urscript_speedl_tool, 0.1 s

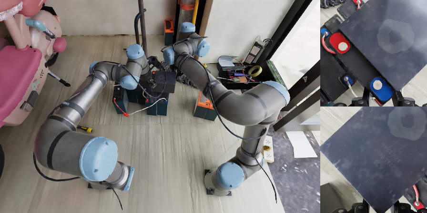R 104 793 748, -14 98 -14, -66 1 75, 31. L -48 789 669, 22 96 19, 66 0 -75, 33. Camera 1075, 1 84 55, 100 -1 0

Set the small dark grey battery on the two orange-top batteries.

speedl(in_tool([-0.035, -0.033, -0.007, 0.00, 0.00, 0.00]), a=5) # right
rq_move(191) # right
speedl(in_tool([0.033, 0.036, 0.015, 0.00, 0.00, 0.00]), a=5) # left
rq_move(190) # left
